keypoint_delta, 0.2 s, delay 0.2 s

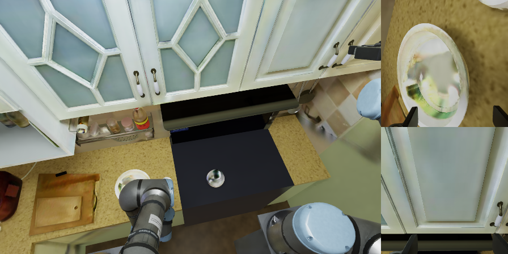R 464 366 483, -19 55 82, 98 1 21, 88. L -289 1430 351, -55 71 44, 55 71 -44, 88. Camera 1561, 0 85 53, 100 0 0

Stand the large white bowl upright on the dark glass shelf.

L494522506476470519522526483
